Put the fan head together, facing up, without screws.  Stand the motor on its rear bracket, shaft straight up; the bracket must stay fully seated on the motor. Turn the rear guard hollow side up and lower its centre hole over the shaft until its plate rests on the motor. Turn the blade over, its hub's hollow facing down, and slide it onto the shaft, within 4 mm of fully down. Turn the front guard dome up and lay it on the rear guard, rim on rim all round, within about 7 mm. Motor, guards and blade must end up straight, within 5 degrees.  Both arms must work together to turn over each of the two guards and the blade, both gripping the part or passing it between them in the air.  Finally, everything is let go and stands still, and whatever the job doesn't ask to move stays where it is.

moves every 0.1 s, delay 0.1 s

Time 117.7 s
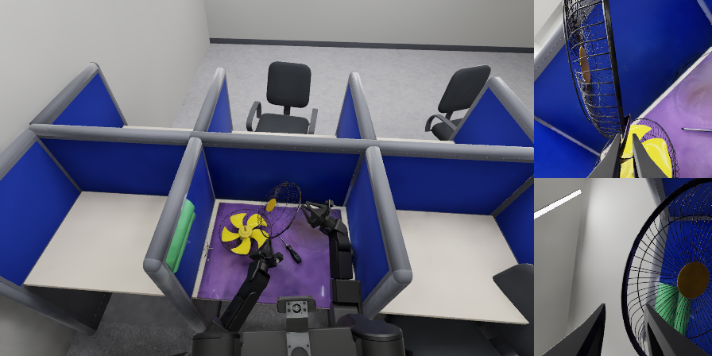C549 R538734414422454542457589518035e581781320 L501766391524505597569570479010e438785290

R502497499 L488501494497491513491
R496495498 L490498492498492513491
R497496499 L490497492499492514491
R498497499 L490501493497491514491
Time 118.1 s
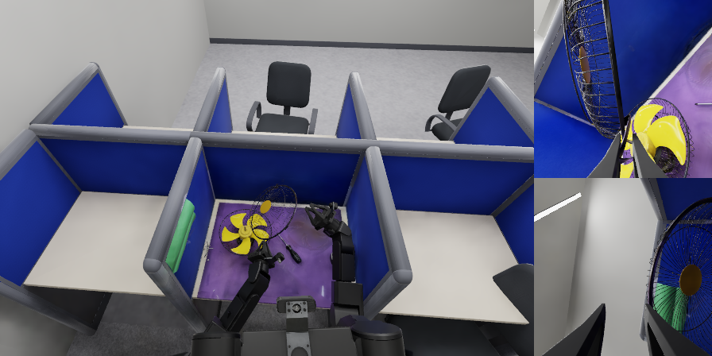C549 R540735413423454544458589518035e581782318 L495767390509513599557581485010e437785291

R498497499 L490501493498491514491
R499498499 L492500494498492514491
Re493501501 L493500496498492514491
Re493501501 L495501498499492514491
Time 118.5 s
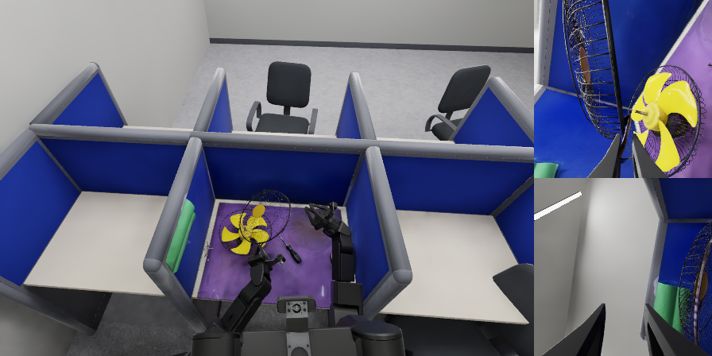C549 R540735413422454543458589518035e580782318 L490770386490519598540591486010e438785291

R500498501 L497502500499491514491
L502508500498491513491
L506512501497492513491
L507517502496492514491
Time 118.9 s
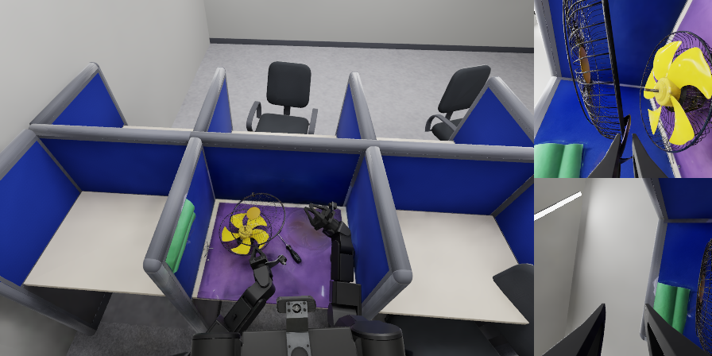C549 R540734413423454543458589518035e579782318 L487771385472517595522597489010e440785293

L505518503497491514491
L504520504497492512491
L503522504497494510491
L499522504498496507491
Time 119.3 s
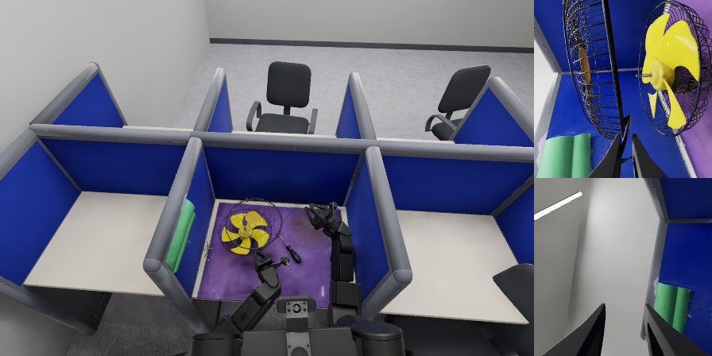C549 R540734413423454543458589519035e579782318 L487778385458515589504599486010e445786295

L498520503499498503491e508504492
L497517502499499503491e508505489
L496516499498498499491
L496515498
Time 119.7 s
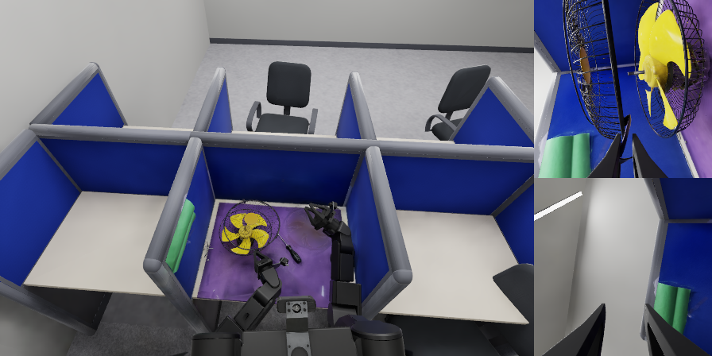C549 R540734413423454543458589519035e579782318 L486784386455512588499599486010e447787294

L495512500
L495510501
L494511500
L493511500
